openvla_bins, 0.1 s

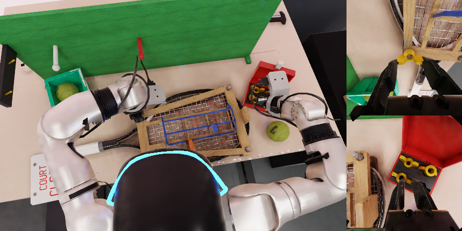R 290 -53 696, -6 -23 97, 99 -12 4, 15. L -108 -7 651, 0 31 95, 33 90 -30, 45. Camera 692, 0 -31 -95

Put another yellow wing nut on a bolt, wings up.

128 129 125 127 124 116 0 128 128 128 128 127 127 0
